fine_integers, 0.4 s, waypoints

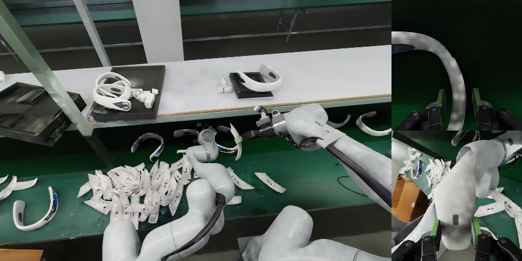R 416 -217 383, 16 78 -60, 44 -60 -67, 46. L 706 -74 13, 54 3 -84, -3 -100 -6, 43. Camera -81 21 1073, 64 -4 -76, -10 -99 -3
41617,-21733,38313,-22057,-4319,-4319,4644,70626,-7353,1328,-29667,650,-8785,4273

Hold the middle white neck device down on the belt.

41634,-21748,38314,-22054,-4317,-4315,631,70601,-7366,1211,-29688,780,-8792,20
